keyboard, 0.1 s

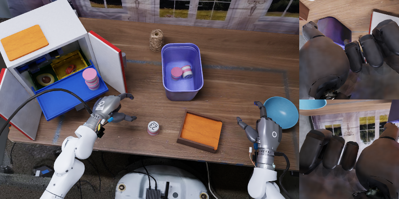R 382 952 411, -23 58 78, -73 43 -53, 76, tips -67 -120 237, -65 -208 236, -22 -139 132, -6 -145 127, 10 -152 120. L -73 980 443, 60 79 14, -18 -3 98, 74, tips -62 127 223, -63 214 223, -24 151 121, -4 154 117, 18 153 117. Camera 1118, 0 90 45, 100 0 0

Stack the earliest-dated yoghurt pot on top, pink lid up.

R> z2 L> d7 f8 s4 e2 l1 z2
